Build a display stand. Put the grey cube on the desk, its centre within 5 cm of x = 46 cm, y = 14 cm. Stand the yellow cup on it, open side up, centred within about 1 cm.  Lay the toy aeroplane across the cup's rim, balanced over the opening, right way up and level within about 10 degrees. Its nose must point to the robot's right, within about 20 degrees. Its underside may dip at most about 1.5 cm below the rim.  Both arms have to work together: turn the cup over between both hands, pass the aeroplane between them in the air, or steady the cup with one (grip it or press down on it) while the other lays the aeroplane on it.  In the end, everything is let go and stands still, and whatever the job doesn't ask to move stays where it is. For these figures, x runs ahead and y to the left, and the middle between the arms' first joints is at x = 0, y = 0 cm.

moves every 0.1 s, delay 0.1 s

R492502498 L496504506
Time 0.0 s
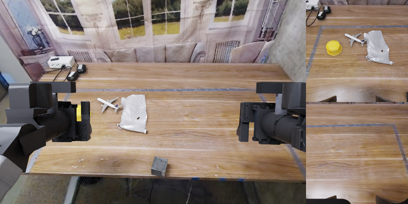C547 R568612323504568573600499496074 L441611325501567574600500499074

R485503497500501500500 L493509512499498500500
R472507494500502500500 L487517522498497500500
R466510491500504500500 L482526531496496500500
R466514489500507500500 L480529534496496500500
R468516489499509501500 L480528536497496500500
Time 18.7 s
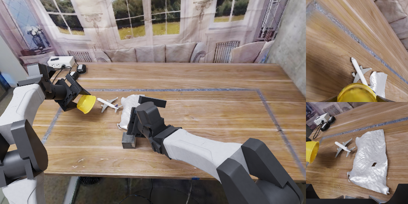C547 R477643357452543576583550524046 L425640385537566565562430536071

R486447519515483533492 L527452493504500472490
R487454517514483532500 L526451493504500472490
R489465515512483531494 L525447495504501473490
R492472513510483529500 L524446494505501473490
R493471512510483529500 L525445494504502474490
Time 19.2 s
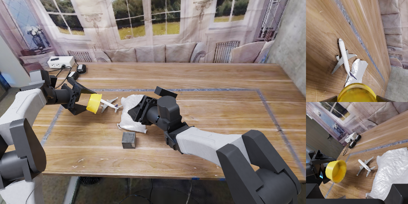C547 R476636365433516572560569540037 L434637382555556562536417543071

R493464512511483530500 L526446492503503474490
R494454514513483531500 L526446493502505474490
R495448513515483531500 L527447492501505474490
R497448511515484529500 L528448491500506475490
R499453507513485526500 L528452491500507478490
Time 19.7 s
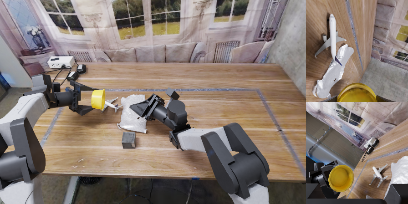C547 R475634373423487562529580552037 L442632380571541557508415552071

R499460502511488521500 L523454492502506483490
R500466498508490515500 L518455493503506486490
R500470496507492511500 L514458493503505488490
R500473497506494509500 L511459493504505489490
R501476499506495507500 L511462493504505490490
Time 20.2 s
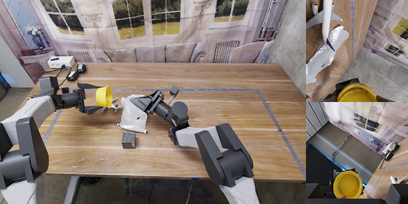C547 R474627375421469553508580559037 L449627378581530551493420559071

R502481500505496506500 L511464493504505492490
R503484500504496504500 L511464493505505493490
R503485499504497503500 L511465493504504493490
R502485499504497502500 L509468493505504494490
R502484498504498502500 L506469494506503497490
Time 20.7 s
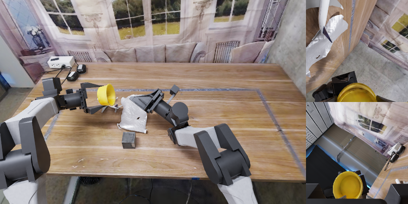C547 R475627375421466552505580560037 L451626377584525548487424563071

R501485499504498502500 L504467495508502499490
R501485499504498502500 L502468495509502500490
R501486499504498502500 L502468495509502500490
R501486499503498501500 L502468495509502500490
R501486499503498501500 L502469495509502501490
